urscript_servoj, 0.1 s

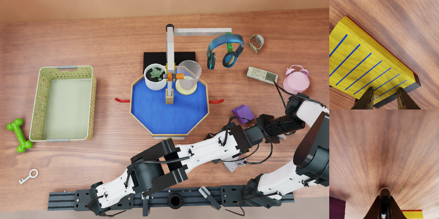R joints -28 105 51 -54 -26 55, 216 -289 15, -4 51 -86, -100 -4 3, 7. L joints -70 130 101 -64 -10 65, 170 -131 28, 14 12 -98, -70 72 -1, 24. Camera 33 31 895, 32 0 -95, -2 -100 -1
servoj([-0.4932, 1.8345, 0.8831, -0.9502, -0.4454, 0.9600]) # right
rq_move(235) # right
servoj([-1.2284, 2.2738, 1.7582, -1.1191, -0.1717, 1.1421]) # left
rq_move(189) # left

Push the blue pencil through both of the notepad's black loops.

servoj([-0.4642, 1.7796, 0.8256, -0.9045, -0.4627, 1.0101]) # right
rq_move(255) # right
servoj([-1.2232, 2.2780, 1.7541, -1.1199, -0.1582, 1.1396]) # left
